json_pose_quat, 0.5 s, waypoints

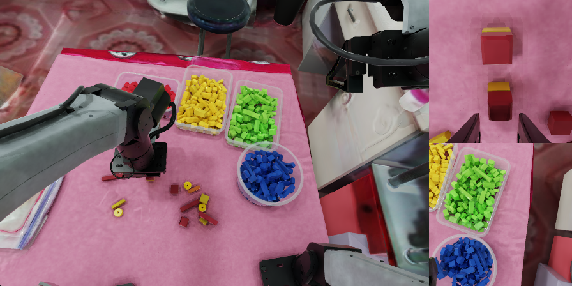R 280 -277 313, 48 -1 -88, -1 -100 0, 98. L 255 96 49, -2 1 -100, -9 -100 0, 29. Camera 66 12 560, 43 -15 -89, -14 -99 9
{"right": {"position": [0.280, -0.277, 0.313], "rotation": [0.002, 0.969, -0.007, 0.249], "gripper": 0.098}, "left": {"position": [0.255, 0.096, 0.049], "rotation": [0.002, -0.999, 0.047, 0.011], "gripper": 0.029}}

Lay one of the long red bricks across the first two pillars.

{"right": {"rotation": [0.002, 0.968, -0.007, 0.249]}, "left": {"position": [0.198, 0.030, 0.087], "rotation": [-0.007, -0.916, 0.400, -0.020], "gripper": 0.022}}
